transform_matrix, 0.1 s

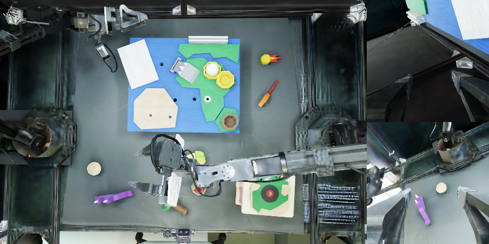R -72 107 276, -3 95 -31, 92 -10 -39, 59. L 346 122 139, 5 -96 -29, 21 29 -93, 49. Camera 6 -14 861, 5 2 -100, 0 -100 -2
right matrix: 0.398 0.917 -0.026 -0.072 0.293 -0.100 0.951 0.107 0.869 -0.387 -0.309 0.276; gripper: 0.059
left matrix: -0.975 0.215 0.053 0.346 0.011 0.290 -0.957 0.122 -0.221 -0.933 -0.285 0.139; gripper: 0.049

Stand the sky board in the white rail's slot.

right matrix: 0.399 0.917 -0.026 -0.072 0.294 -0.101 0.950 0.107 0.868 -0.387 -0.310 0.276
left matrix: -0.990 0.137 -0.036 0.327 0.070 0.252 -0.965 0.157 -0.123 -0.958 -0.259 0.107
